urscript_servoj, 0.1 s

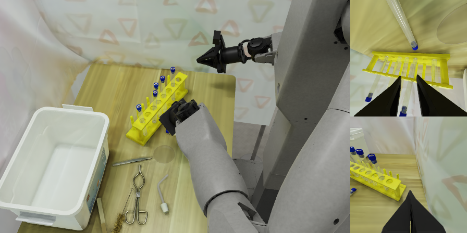R joints 45 -6 -1 126 -4 -12 -4, 354 -247 134, 93 -3 -36, -2 -100 4, 0. L joints 43 49 -87 -114 -98 -23 28, 433 -2 98, 39 -52 -76, 62 76 -21, 31. Camera 318 697 1002, 8 -61 -79, -99 -13 0
servoj([0.7787, -0.1005, -0.0123, 2.2008, -0.0659, -0.2140, -0.0626]) # right
rq_move(255) # right
servoj([0.7540, 0.8540, -1.5236, -1.9845, -1.7056, -0.3962, 0.4963]) # left
rq_move(168) # left

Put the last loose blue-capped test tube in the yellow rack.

servoj([0.7583, 0.7674, -1.4802, -1.9637, -1.4198, -0.5460, 0.7731]) # left
rq_move(164) # left
